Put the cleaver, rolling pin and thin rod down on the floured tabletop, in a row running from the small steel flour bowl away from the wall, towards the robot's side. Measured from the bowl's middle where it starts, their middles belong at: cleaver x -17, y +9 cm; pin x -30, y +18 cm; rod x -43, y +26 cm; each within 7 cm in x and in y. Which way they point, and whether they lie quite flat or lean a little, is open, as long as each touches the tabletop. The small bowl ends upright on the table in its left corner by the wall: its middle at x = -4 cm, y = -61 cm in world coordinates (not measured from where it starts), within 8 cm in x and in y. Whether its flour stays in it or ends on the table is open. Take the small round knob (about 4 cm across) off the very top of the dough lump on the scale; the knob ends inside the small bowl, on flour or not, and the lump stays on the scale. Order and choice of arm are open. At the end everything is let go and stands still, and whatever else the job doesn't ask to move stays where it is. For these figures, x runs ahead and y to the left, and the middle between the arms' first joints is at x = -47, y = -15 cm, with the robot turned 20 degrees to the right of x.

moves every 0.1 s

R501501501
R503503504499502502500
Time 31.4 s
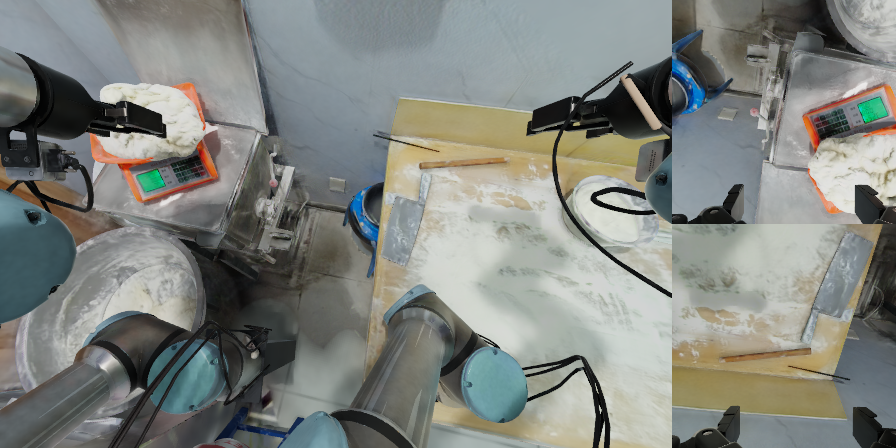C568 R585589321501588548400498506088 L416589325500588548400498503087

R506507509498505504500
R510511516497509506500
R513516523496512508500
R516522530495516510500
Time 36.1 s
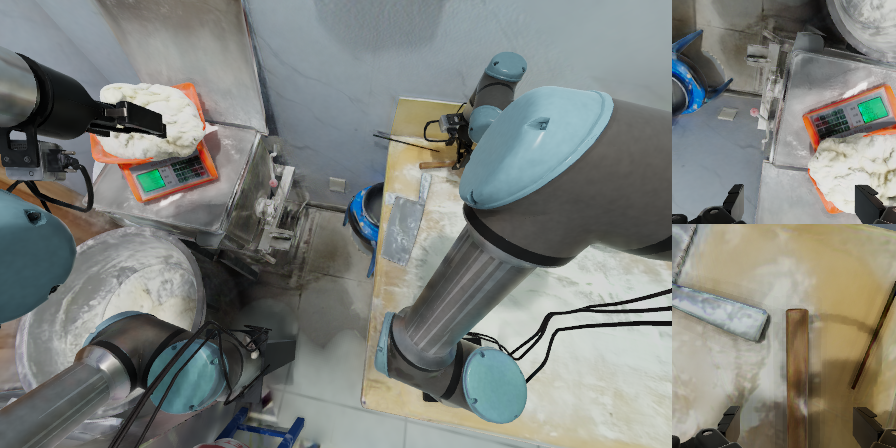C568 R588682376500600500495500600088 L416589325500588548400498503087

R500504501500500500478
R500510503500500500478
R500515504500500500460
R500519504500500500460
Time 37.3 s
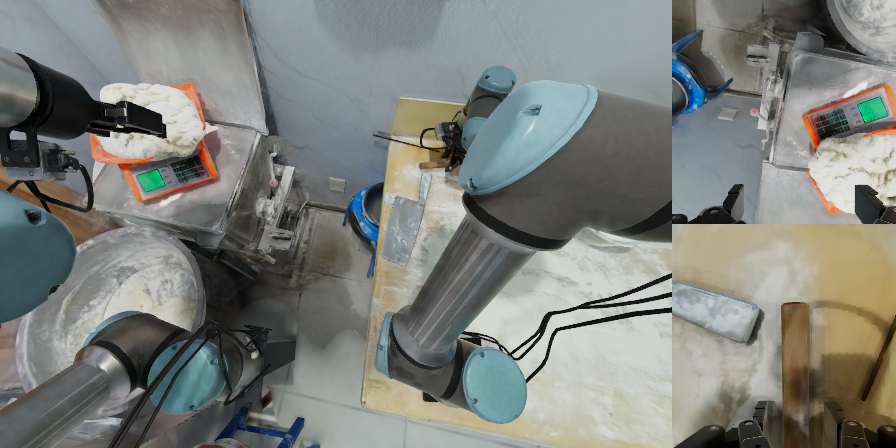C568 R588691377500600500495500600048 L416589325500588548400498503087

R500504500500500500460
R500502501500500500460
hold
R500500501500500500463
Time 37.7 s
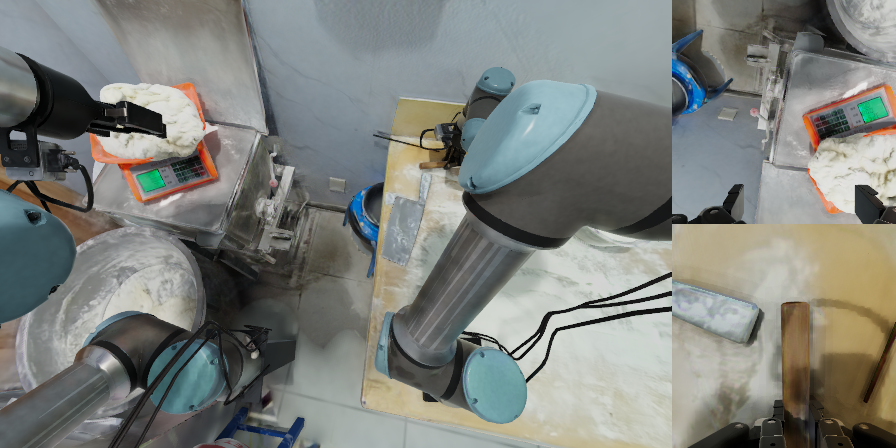C568 R588692377500600500495500600022 L416589325500588548400498503087

R500500501500500500478
R500495501500500500479
R500490500500500500478
R500486500
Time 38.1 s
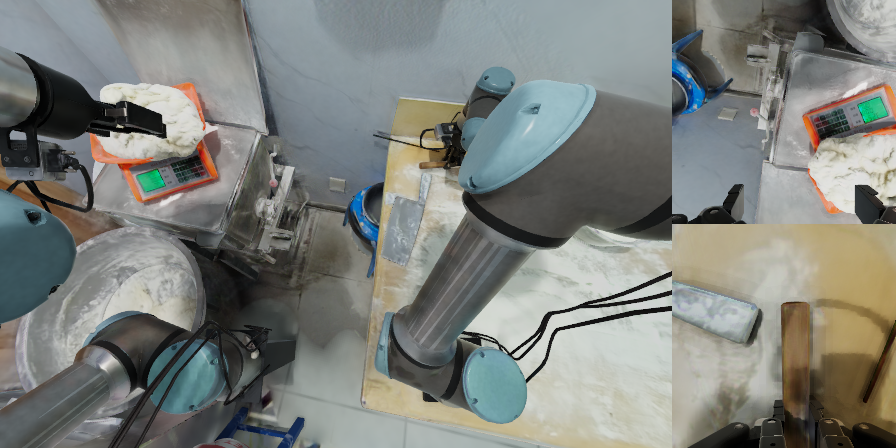C568 R588691377500600499495501600022 L416589325500588548400498503087

R500481500
R500478500
R500477500
R500477500
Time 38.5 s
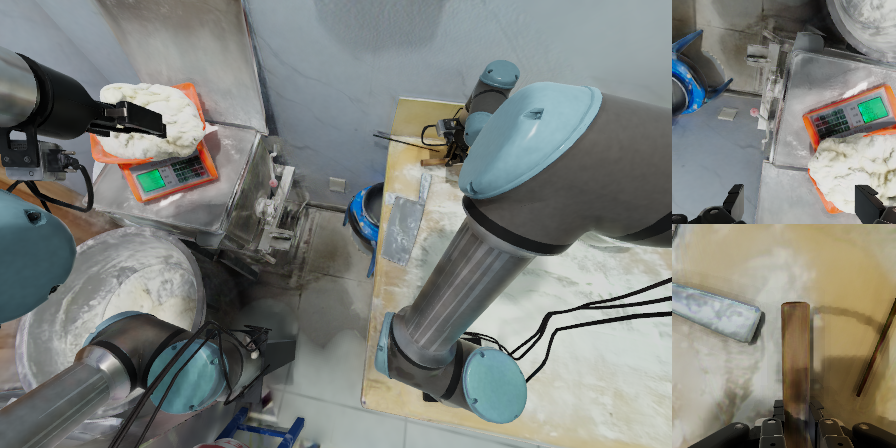C568 R588687377500600499495501600022 L416589325500588548400498503087

R501477501
R501482501
R501487501
R500491500
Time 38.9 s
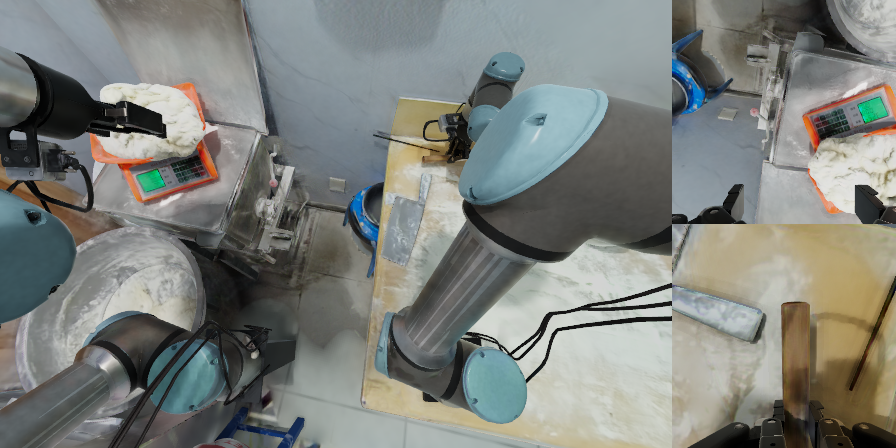C568 R588683377500600499495501600022 L416589325500588548400498503087

R500494500
R500496500
hold
hold
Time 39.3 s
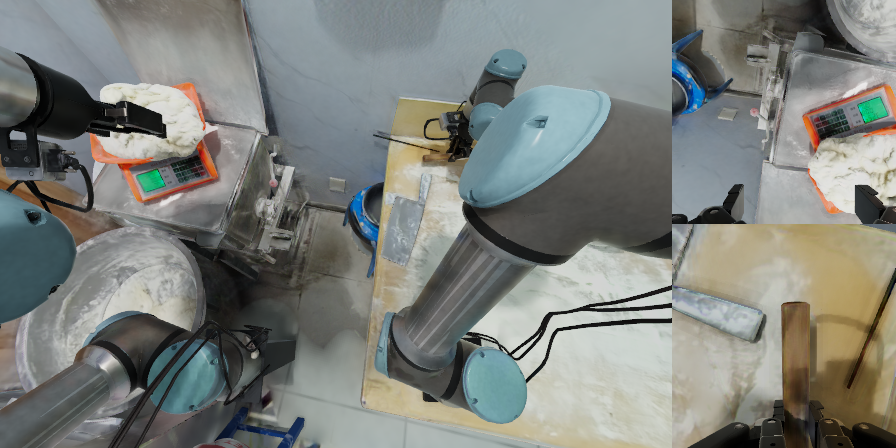C568 R588681377500600500495500600022 L416589325500588548400498503087

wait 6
R500502499
R500502499
R509496493
R533479474500503500490
R564457444500506500490
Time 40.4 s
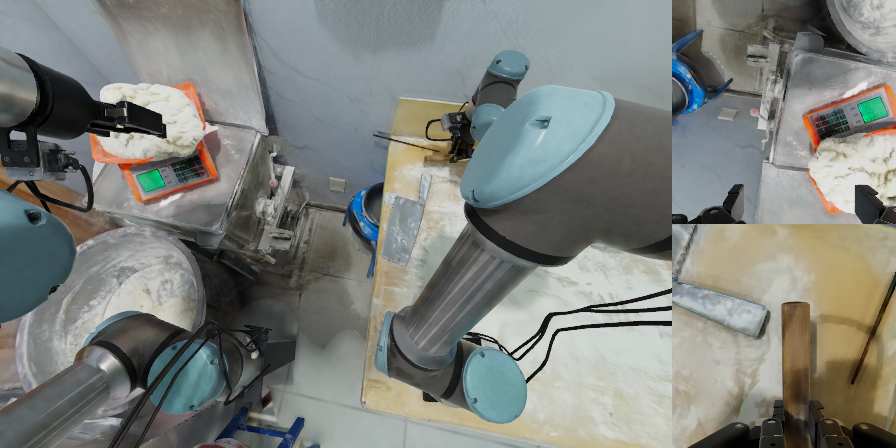C568 R591680375500600499496501600022 L416589325500588548400498503087

R591434407501509500490
R578442417501508500490
R584435389501510500490
R559453414500508500490
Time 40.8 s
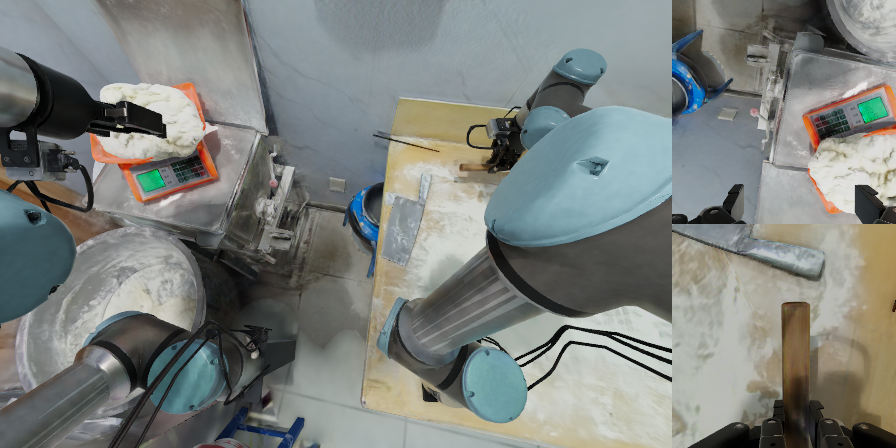C568 R611666354500600500503500600022 L416589325500588548400498503087

R560449389500510500490
R541463415500507500490
R539460394500509500490
R531463384500510500490
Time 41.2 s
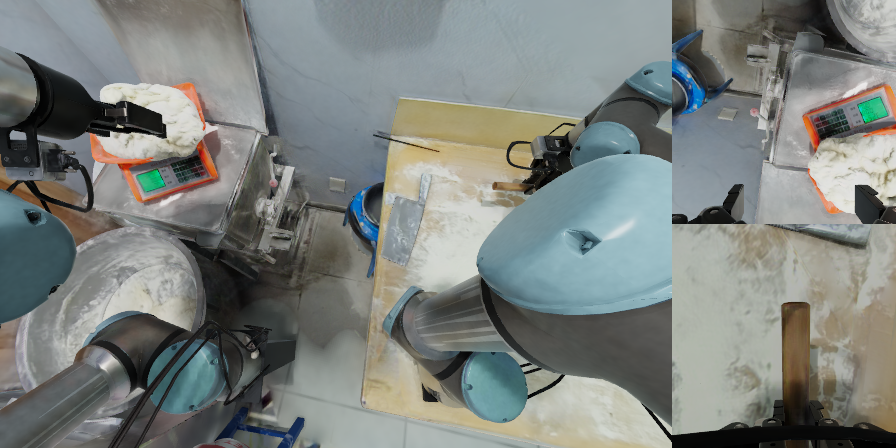C568 R622656330500600500510500599022 L416589325500588548400498503087

R522471406500508500490
R514476410500508500490
R507484430500506500490
R503489451500504500490
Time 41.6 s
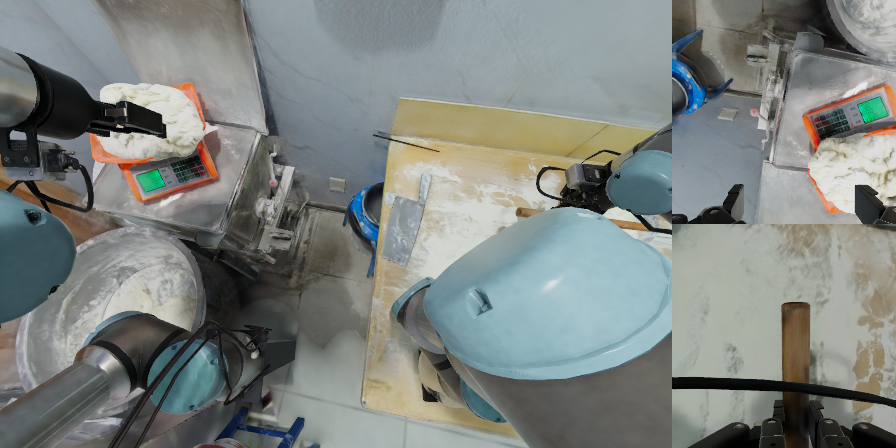C568 R627650308500600500517500599022 L416589325500588548400498503087

R501493469
R500496483
R500498492
R500498496
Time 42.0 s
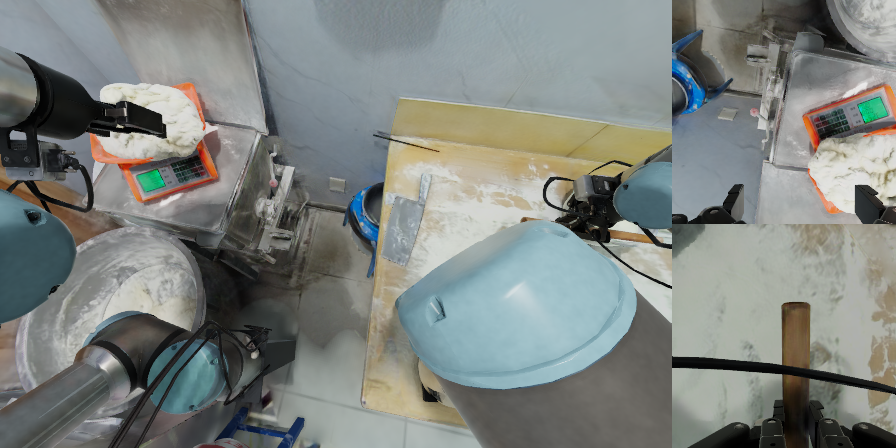C568 R627648302500600500518500598022 L416589325500588548400498503087

R500499498
hold
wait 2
R506505498500501500490
R522517487500503500490
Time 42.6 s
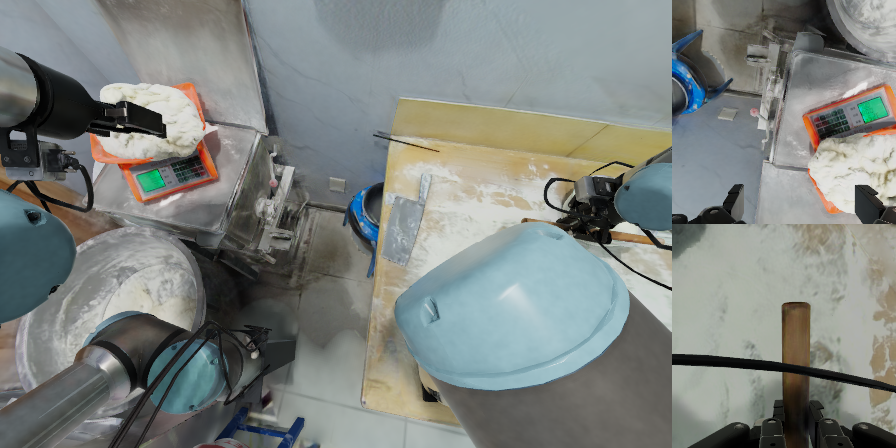C568 R627648302500600500518500598022 L416589325500588548400498503087

R544534468500507500490
R564553445500511500490
R577569421500515500490
R562558431500513500490
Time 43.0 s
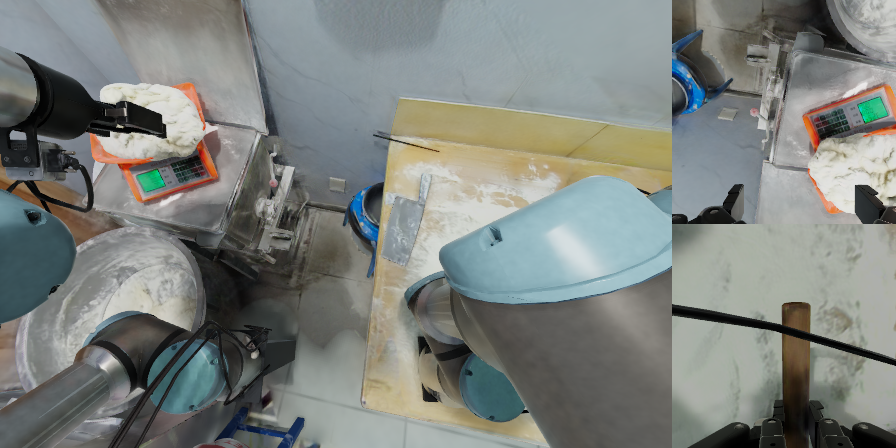C568 R640659290500600500526500596022 L416589325500588548400498503087

R560564416500514500490
R552565407500515500490
R545567399500515500490
R532552419500512500490
